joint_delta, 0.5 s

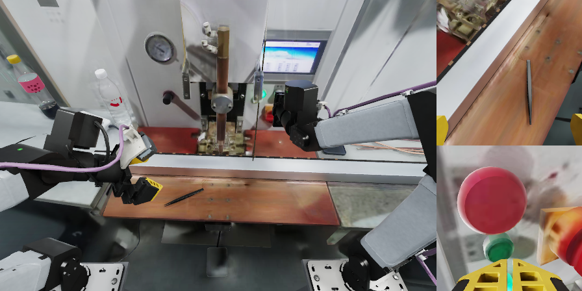R joints 21 96 45 33 23 97, 456 -206 165, 95 -5 -29, -29 1 -96, 0. L joints -17 53 31 -30 30 32, 211 160 131, 37 -63 -68, -86 -50 0, 92. Camera -84 -2 561, 67 -1 -75, -1 -100 0

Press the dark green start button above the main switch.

R488531535501486497500 L500500500500500500501
